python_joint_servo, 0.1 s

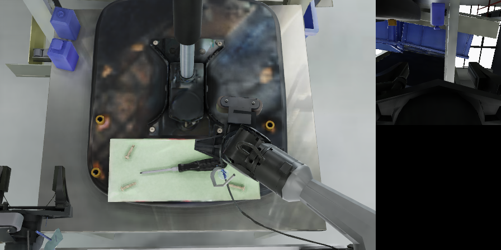R joints 50 89 -62 -14 60 62, 243 -96 73, 27 -4 -96, 13 99 0, 28. L joints -1 0 4 1 4 -2, 188 290 127, 100 -2 -5, 2 100 -3, 86. Camera 27 3 919, 30 0 -95, -2 -100 0
right.servo_j([0.865, 1.552, -1.087, -0.252, 1.042, 1.076])
right.gripper.move(0.028)
left.servo_j([-0.023, -0.003, 0.067, 0.016, 0.077, -0.043])
left.gripper.move(0.086)

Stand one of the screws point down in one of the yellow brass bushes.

right.servo_j([0.865, 1.552, -1.086, -0.250, 1.052, 1.073])
right.gripper.move(0.022)
